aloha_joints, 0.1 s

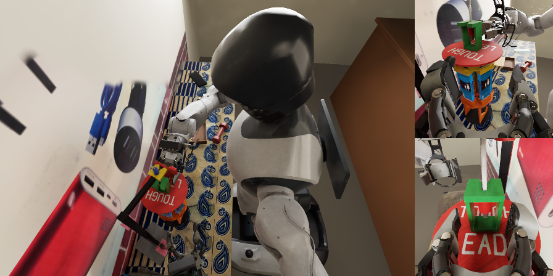R joints -36 -51 30 -116 -26 -18 16, 344 109 381, 11 99 0, 99 -11 0, 64. L joints -4 21 31 -119 56 -44 59, 256 254 374, 37 -92 16, -93 -37 0, 68. Camera 168 380 1055, 5 -57 -82, -100 -9 0
[-0.072, 0.374, 0.545, -2.083, 0.978, -0.776, 1.026, 0.56, -0.627, -0.896, 0.519, -2.027, -0.462, -0.320, 0.276, 0.53]

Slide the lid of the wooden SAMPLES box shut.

[-0.072, 0.374, 0.545, -2.083, 0.978, -0.776, 1.026, 0.56, -0.651, -0.791, 0.552, -2.072, -0.432, -0.365, 0.249, 0.53]
